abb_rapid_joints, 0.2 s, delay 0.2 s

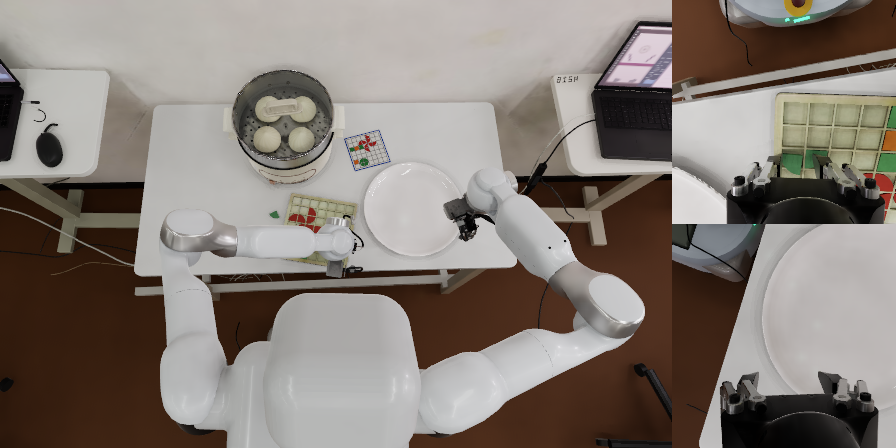R joints 15 25 -67 90 -4 -7 -69, 448 -368 130, 0 0 -100, 94 35 0, 70. L joints -6 -73 78 -92 45 -8 64, 416 -40 20, 26 -3 -97, 12 99 0, 37. Camera 49 -21 1396, 30 0 -95, 2 -100 1
T_ROB_R: MoveAbsJ [15.3,24.6,-66.9,89.9,-3.7,-7.0,-69.1], vmax, fine, tool0;
T_ROB_R: g_MoveTo 70.0;
T_ROB_L: MoveAbsJ [-6.4,-73.5,77.8,-91.6,45.0,-8.2,64.3], vmax, fine, tool0;
T_ROB_L: g_MoveTo 37.0;

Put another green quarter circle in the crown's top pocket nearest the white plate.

T_ROB_L: MoveAbsJ [-5.8,-73.6,75.9,-90.3,45.7,-10.2,64.7], vmax, fine, tool0;
T_ROB_L: g_MoveTo 36.6;
